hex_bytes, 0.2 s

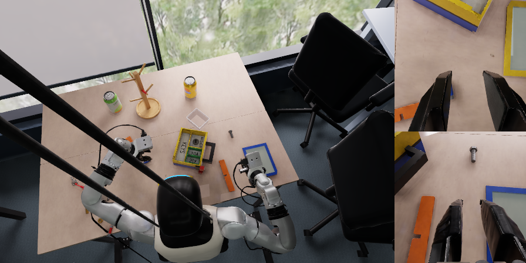R 177 941 352, -27 54 80, 95 1 32, 18. L -216 910 365, 50 85 15, 29 0 -96, 30. Camera 1041, -2 89 46, 100 2 0

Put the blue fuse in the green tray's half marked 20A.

800800800800800800C6C5D074784092A827625A0D
